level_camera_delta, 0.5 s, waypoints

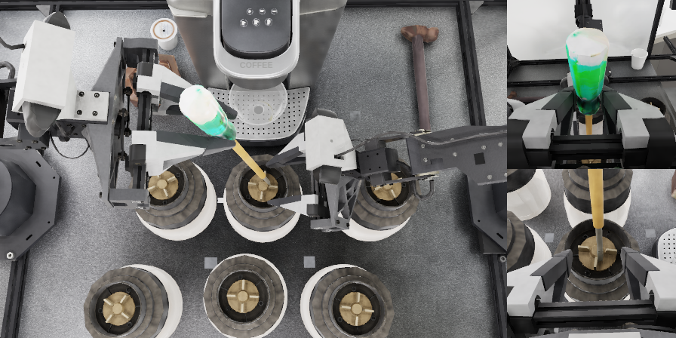R 17 642 160, -82 58 -2, -1 1 100, 50. L -37 404 154, 98 19 -1, -1 2 -100, 23. Camera 805, -2 96 27, 100 2 0

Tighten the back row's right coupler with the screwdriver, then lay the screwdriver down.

R540460500501500500501 L530450500499500499477
